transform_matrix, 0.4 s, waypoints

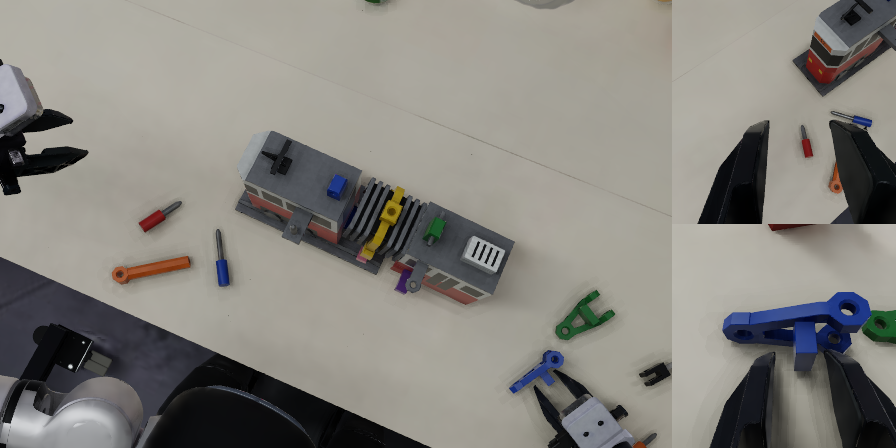R 242 -270 17, 50 71 -50, 86 -48 17, 27. L 243 309 255, 57 -46 -68, -63 -78 0, 35. Camera 105 -42 946, 23 10 -97, 40 -92 0
right matrix: 0.123 0.859 0.497 0.242 0.518 -0.482 0.707 -0.270 0.847 0.171 -0.504 0.017; gripper: 0.027
left matrix: 0.532 -0.627 0.569 0.243 -0.426 -0.779 -0.460 0.309 0.732 0.002 -0.682 0.255; gripper: 0.035

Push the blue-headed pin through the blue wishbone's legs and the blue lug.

right matrix: 0.120 0.860 0.496 0.242 0.518 -0.481 0.707 -0.270 0.847 0.172 -0.503 0.017; gripper: 0.000
left matrix: 0.532 -0.627 0.569 0.243 -0.425 -0.779 -0.460 0.309 0.732 0.003 -0.681 0.255
